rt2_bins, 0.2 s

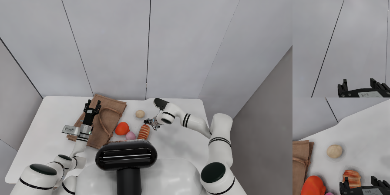R 428 -92 94, 36 19 -91, -22 -94 -28, 59. L 496 241 228, 93 -19 30, -28 -92 27, 59. Camera -95 -26 1018, 62 -3 -78, -2 -100 3

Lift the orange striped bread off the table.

0 119 141 128 121 159 120 0 128 128 128 128 128 128 0
